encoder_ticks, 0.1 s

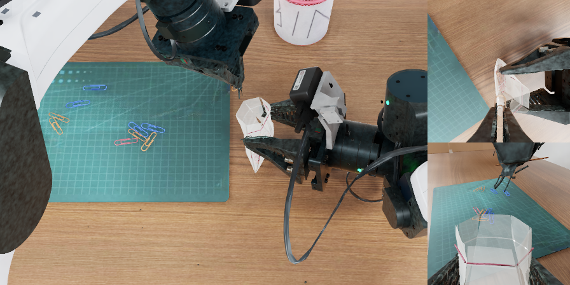R joints 13 123 40 63 -56 -15, 369 -16 70, 32 93 -19, 94 -33 -2, 48. L joints -24 122 111 -69 20 1, 395 18 143, 0 -38 -93, -43 -84 34, 7. Camera -22 7 715, 50 5 -87, 4 -100 -3
2198,3445,2506,2769,1411,1879,48,1777,3439,3314,1258,2278,2062,7

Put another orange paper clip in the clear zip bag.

2198,3445,2506,2769,1411,1879,43,1763,3423,3284,1270,2293,1993,3
